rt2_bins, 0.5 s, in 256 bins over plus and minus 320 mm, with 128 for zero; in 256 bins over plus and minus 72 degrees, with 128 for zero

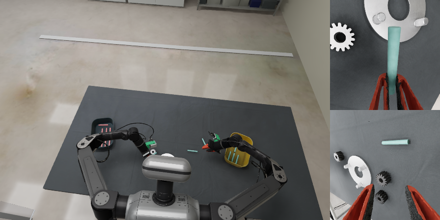R 428 -249 143, 7 57 -82, -14 -81 -57, 36. L 357 126 100, -23 -40 -89, -80 -45 41, 8. Camera -107 -3 1363, 56 4 -83, 9 -100 2

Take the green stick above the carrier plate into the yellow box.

0 124 175 132 155 122 136 161 132 90 135 111 164 185 255
